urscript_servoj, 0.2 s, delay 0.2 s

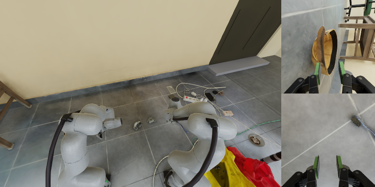R joints -53 16 46 -137 -22 145 31, 485 -355 84, -3 -2 -100, -33 -94 3, 40. L joints -5 24 -6 -136 71 99 109, 414 457 113, -8 95 -30, -3 29 96, 42. Camera -123 -32 1154, 70 -3 -72, -5 -100 -1
servoj([-0.9261, 0.2809, 0.8030, -2.3991, -0.3914, 2.5244, 0.5403]) # right
rq_move(138) # right
servoj([-0.0880, 0.4203, -0.1102, -2.3788, 1.2432, 1.7262, 1.9044]) # left
rq_move(132) # left

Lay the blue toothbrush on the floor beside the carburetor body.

servoj([-1.0859, 0.2582, 0.8405, -2.4459, -0.3686, 2.5788, 0.1587]) # right
rq_move(139) # right
